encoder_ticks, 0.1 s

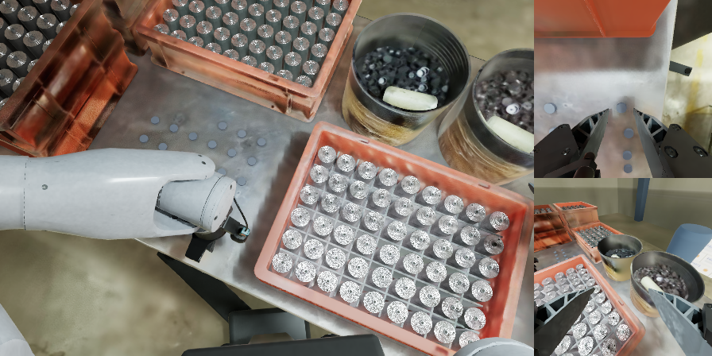R joints 13 57 -8 -127 55 30 49, 251 -413 278, 78 28 -56, 35 -94 1, 78. L joints 1 -50 31 -121 -17 49 -46, 262 99 32, 0 0 -100, -88 47 0, 36. Camera 102 7 793, 33 -2 -95, -8 -100 0
2201,2701,1956,604,2671,2395,2610,78,2060,1476,2405,672,1854,2602,1519,36

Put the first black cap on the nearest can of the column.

2201,2701,1956,604,2671,2395,2610,78,2067,1474,2407,677,1856,2601,1524,30
